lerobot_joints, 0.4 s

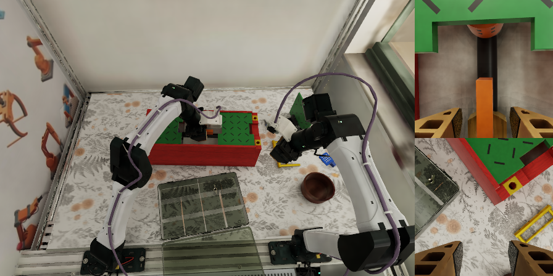R joints 4 75 81 -75 -21 -42, 265 -226 236, 30 37 -88, 77 -64 -1, 38. L joints -31 137 136 -75 19 64, 415 -4 123, 3 -41 -91, -99 8 -6, 41. Camera -102 16 879, 54 -3 -84, -5 -100 1
{"right_j1.pos": 4.4, "right_j2.pos": 74.9, "right_j3.pos": 80.7, "right_j4.pos": -75.1, "right_j5.pos": -20.8, "right_j6.pos": -41.6, "right_grip.pos": 41, "left_j1.pos": -30.7, "left_j2.pos": 136.6, "left_j3.pos": 135.8, "left_j4.pos": -75.0, "left_j5.pos": 18.6, "left_j6.pos": 63.6, "left_grip.pos": 44}

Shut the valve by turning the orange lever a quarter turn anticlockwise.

{"right_j1.pos": 4.4, "right_j2.pos": 74.9, "right_j3.pos": 80.7, "right_j4.pos": -75.1, "right_j5.pos": -20.8, "right_j6.pos": -41.6, "right_grip.pos": 43, "left_j1.pos": -30.7, "left_j2.pos": 135.8, "left_j3.pos": 135.2, "left_j4.pos": -74.8, "left_j5.pos": 18.9, "left_j6.pos": 63.7, "left_grip.pos": 0}
